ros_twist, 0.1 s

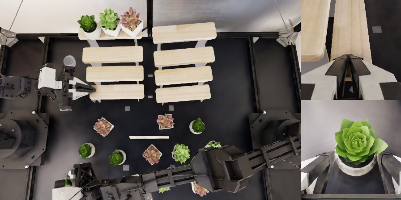R -156 273 26, -9 76 -64, 99 11 0, 51. L 171 205 65, 3 -92 -38, -100 -3 -1, 0. Camera -4 -4 713, 21 0 -98, 0 -100 0

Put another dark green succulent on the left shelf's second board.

right_twist: {linear: {x: 0.018, y: -0.010, z: 0.111}, angular: {x: -0.06, y: 0.00, z: -0.01}}
right_gripper: {position: 0.029}
left_twist: {linear: {x: 0.000, y: 0.000, z: 0.000}, angular: {x: 0.00, y: -0.05, z: 0.00}}
left_gripper: {position: 0.000}
